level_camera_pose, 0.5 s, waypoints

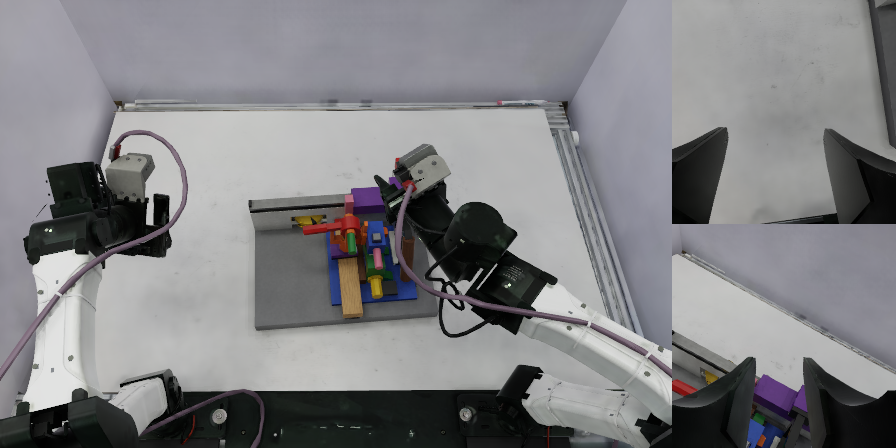R 81 608 456, -50 -4 87, 85 -23 48, 36. L -333 753 431, 10 77 63, 99 0 -15, 74. Camera 954, 0 86 52, 100 0 0
R520652364450496587585477548036 L417688358510577563599500485074

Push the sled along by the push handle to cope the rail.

R522656365438499578578508562037 L417688358510577564599500484074
